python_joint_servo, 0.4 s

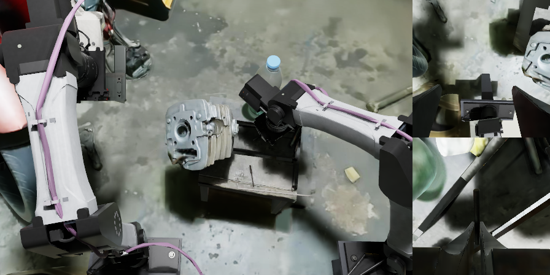R joints 45 119 92 -56 19 103, 319 -18 47, 31 -16 -94, -82 -54 -18, 6. L joints 12 86 109 -87 5 9, 276 356 302, 45 0 -89, 2 -100 0, 87. Camera -71 132 872, 41 1 -91, 2 -100 0
right.servo_j([0.794, 2.085, 1.609, -0.977, 0.338, 1.796])
right.gripper.move(0.006)
left.servo_j([0.205, 1.504, 1.908, -1.518, 0.089, 0.163])
left.gripper.move(0.087)

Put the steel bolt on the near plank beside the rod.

right.servo_j([0.800, 2.058, 1.582, -0.959, 0.334, 1.765])
right.gripper.move(0.000)
